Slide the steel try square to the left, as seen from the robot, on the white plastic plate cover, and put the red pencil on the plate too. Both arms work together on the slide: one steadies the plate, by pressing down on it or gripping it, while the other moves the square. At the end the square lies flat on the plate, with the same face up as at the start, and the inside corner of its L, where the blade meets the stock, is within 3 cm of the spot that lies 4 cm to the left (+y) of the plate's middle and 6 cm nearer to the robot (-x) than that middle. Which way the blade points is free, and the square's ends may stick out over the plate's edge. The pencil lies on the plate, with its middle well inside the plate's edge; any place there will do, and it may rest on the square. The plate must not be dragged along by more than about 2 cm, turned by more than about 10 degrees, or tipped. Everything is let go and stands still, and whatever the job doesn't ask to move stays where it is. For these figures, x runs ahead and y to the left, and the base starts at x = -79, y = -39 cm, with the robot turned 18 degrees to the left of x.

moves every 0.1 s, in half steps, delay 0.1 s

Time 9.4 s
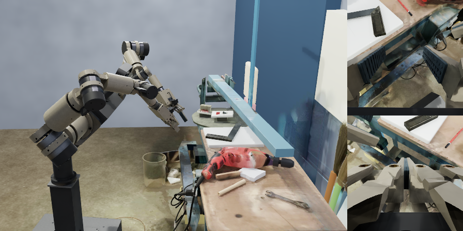C519 R505665673552577538559500419000e424585596 L512666697555572457439500421058e439589784

B520502500
B519502500
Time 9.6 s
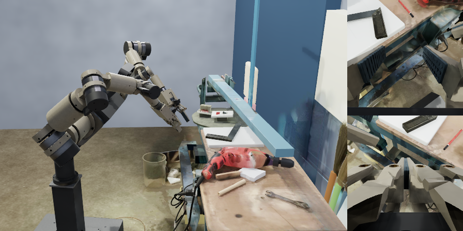C519 R508665673552577538559500419000e426585596 L514666697555572457439500421058e442589783

B519502500
B519502500
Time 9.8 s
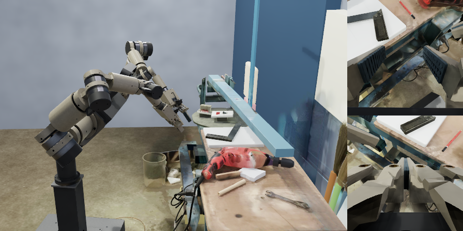C519 R510665673552577538559500419000e429585595 L517666696555572457439500421058e444589783

B520502500
B520502500
